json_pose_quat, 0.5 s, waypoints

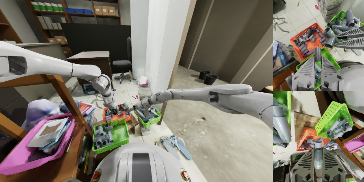R 569 94 197, 21 76 -62, -79 50 34, 36. L 515 209 229, 21 -3 -98, -28 -96 -3, 28. Base. Camera 39 23 759, 84 0 -54, 0 -100 0
{"right": {"position": [0.569, 0.094, 0.197], "rotation": [0.278, -0.370, 0.821, 0.335], "gripper": 0.036}, "left": {"position": [0.515, 0.209, 0.229], "rotation": [0.002, -0.984, 0.143, -0.108], "gripper": 0.028}, "base": [0.000, 0.000, 0.000]}

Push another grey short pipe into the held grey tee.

{"right": {"rotation": [0.278, -0.369, 0.821, 0.335], "gripper": 0.000}, "left": {"position": [0.506, 0.191, 0.237], "rotation": [-0.010, -0.981, 0.166, -0.102], "gripper": 0.000}}
